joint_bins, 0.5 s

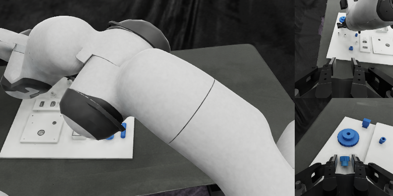R joints 50 69 -21 -58 -21 104 79, 638 62 28, 18 -69 -71, -97 -24 -1, 32. L joints 20 48 3 -68 -41 90 83, 674 361 177, -7 -71 -71, -100 9 1, 33. Camera -120 -5 707, 67 -13 -73, -18 -98 1

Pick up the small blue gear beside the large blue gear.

128 128 128 127 128 129 128 85 128 128 128 127 128 128 128 100
